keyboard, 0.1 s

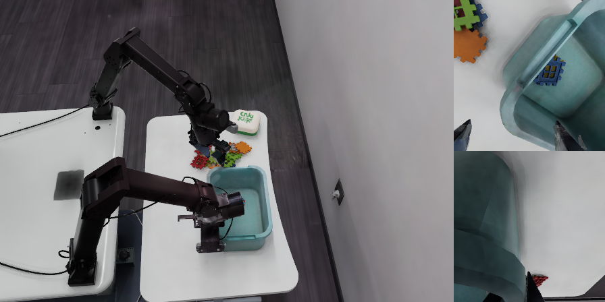R -50 1074 593, -3 92 39, -100 -1 -5, 14. L -37 1021 772, 25 95 -17, 66 -30 -69, 67. Camera 1184, 0 79 62, 100 0 0

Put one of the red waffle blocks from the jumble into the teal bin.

R> x4 L> a17 w23 q2 j1
